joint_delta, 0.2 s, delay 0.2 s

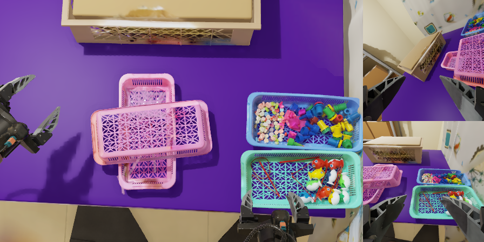R joints -149 -77 93 -131 10 16 0, 255 -209 142, 80 11 -59, 13 -99 -1, 79. L joints 112 -80 -121 -108 20 -17 -56, 389 294 210, 82 -42 -38, -57 -59 -57, 79. Camera 133 -36 1343, 21 3 -98, 15 -99 0

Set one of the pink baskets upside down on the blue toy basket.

L526530502574543269549500
